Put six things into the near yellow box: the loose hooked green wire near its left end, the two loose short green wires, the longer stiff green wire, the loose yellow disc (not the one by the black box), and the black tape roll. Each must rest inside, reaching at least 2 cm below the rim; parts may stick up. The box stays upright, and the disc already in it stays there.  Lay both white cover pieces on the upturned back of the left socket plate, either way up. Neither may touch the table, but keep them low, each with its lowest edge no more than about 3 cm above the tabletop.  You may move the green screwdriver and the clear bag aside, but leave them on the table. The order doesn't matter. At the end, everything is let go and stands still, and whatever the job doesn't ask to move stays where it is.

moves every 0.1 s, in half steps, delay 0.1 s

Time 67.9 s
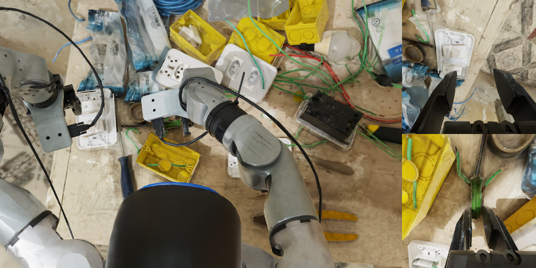C573 R494720324483598497486501599014e523656288 L439701320500600500404500474050e431634285

R500480497
R507482499
R517486501
R524490501
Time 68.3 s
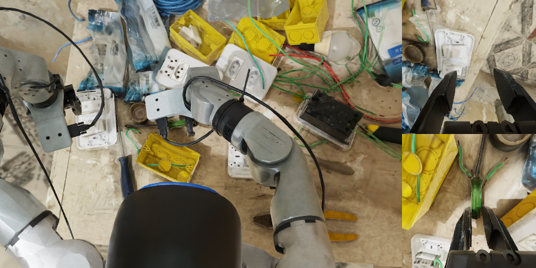C573 R496718324484599497486501599014e527655289 L439701320500600500404500474050e431634285

R524494498
R526496496
R524496498
R526496499
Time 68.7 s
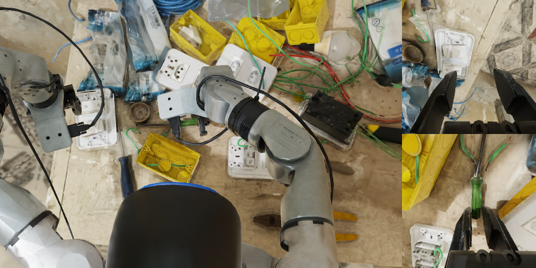C573 R502718323484599497486501599014e533654290 L439701320500600500404500474050e431634285

R526496499
R524496501
R524496501
R524496501
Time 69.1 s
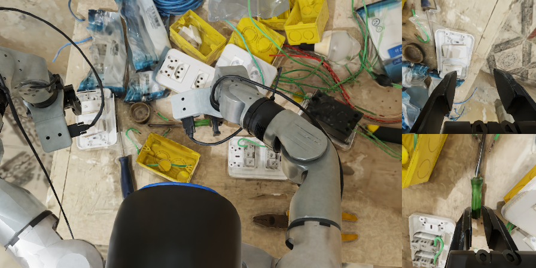C573 R508718323484599497487501599014e539654290 L439701320500600500404500474050e431634285

R527494504
R527494504
R527494504
R527496504
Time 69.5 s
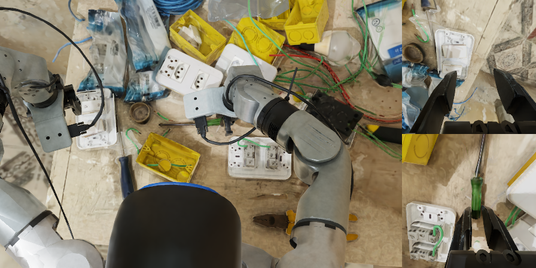C573 R514718323484599497487501599014e543653289 L439701320500600500404500474050e431634285

R527494504
R528494505
R529494507
R518502506
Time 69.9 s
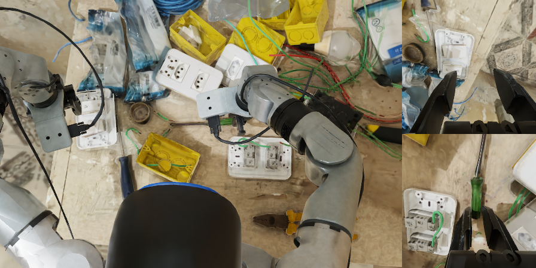C573 R520718323483598496486501599014e547653288 L439701320500600500404500474050e431634285

R507508505
R501510507
R497508505
R498502507
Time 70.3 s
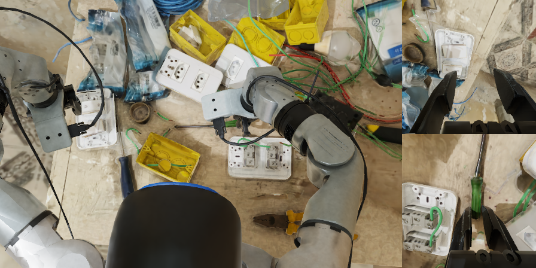C573 R521720323483598495486502599014e547654287 L439701320500600500404500474050e431634285

R500500506
R500500506
R500500506
R500500506503502500515
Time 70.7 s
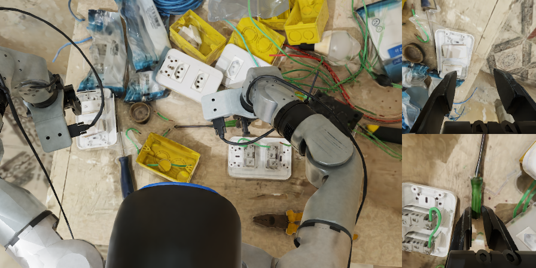C573 R521720323483598495486502599014e547654287 L439701320500600500404500474050e431634285

R500500506503502500515
R500498503501502502511
R498496504
R498496504
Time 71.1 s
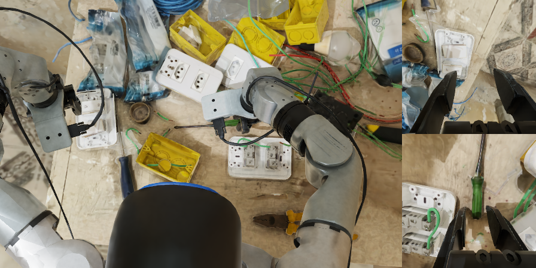C573 R521721323483598496486502599027e547655287 L439701320500600500404500474050e431634285

R500498503
R498486501
R498474501
R498466501
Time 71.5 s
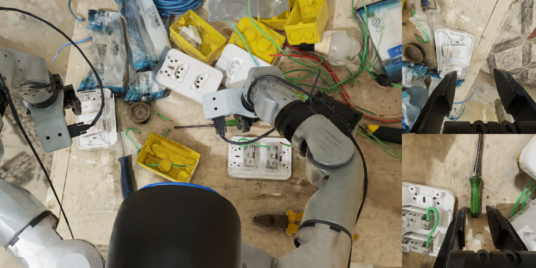C573 R521720324483598497487501599027e547654287 L439701320500600500404500474050e431634285

R496472501
R494470500
R494468500
R494462500
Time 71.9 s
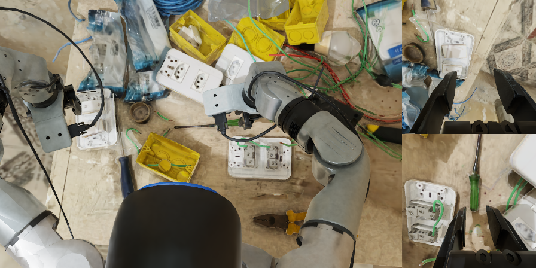C573 R521715324483599497486500599027e549651287 L439701320500600500404500474050e431634285

R493470498
R494470500498500501488
R494468500498500501488
R496462501500500503493
